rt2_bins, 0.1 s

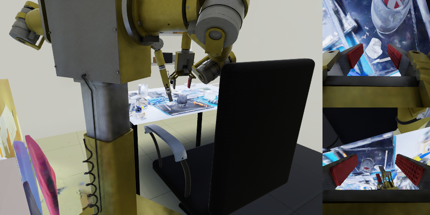R 497 -81 148, 15 14 -98, -70 72 0, 79. L 589 33 48, 13 -23 -96, -86 -51 1, 55. Camera -509 -525 384, 83 47 -31, 50 -87 0

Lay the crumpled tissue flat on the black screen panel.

0 128 128 128 128 128 128 9 124 131 141 128 128 128 82
